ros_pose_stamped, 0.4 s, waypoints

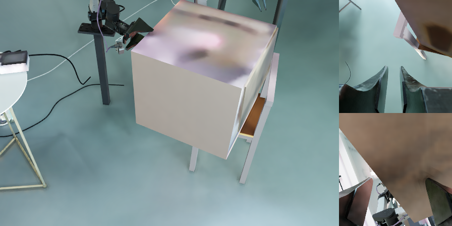R 358 74 846, 30 91 -28, -34 -17 -92, 86. L 49 598 865, 81 37 -46, 17 -89 -42, 19. Camera 1708 303 1802, -68 -6 -73, -12 99 4
right_pose: {position: {x: 0.3577, y: 0.0742, z: 0.8456}, orientation: {x: -0.764, y: 0.234, z: -0.010, w: 0.601}}
right_gripper: {position: 0.0864}
left_pose: {position: {x: 0.0489, y: 0.5983, z: 0.8654}, orientation: {x: -0.853, y: 0.028, z: -0.467, w: 0.232}}
left_gripper: {position: 0.0188}

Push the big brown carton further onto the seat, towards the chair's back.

right_pose: {position: {x: 0.3676, y: 0.0713, z: 0.8620}, orientation: {x: -0.749, y: 0.206, z: -0.072, w: 0.625}}
right_gripper: {position: 0.0870}
left_pose: {position: {x: 0.0488, y: 0.5983, z: 0.8651}, orientation: {x: -0.853, y: 0.028, z: -0.468, w: 0.232}}
left_gripper: {position: 0.0196}
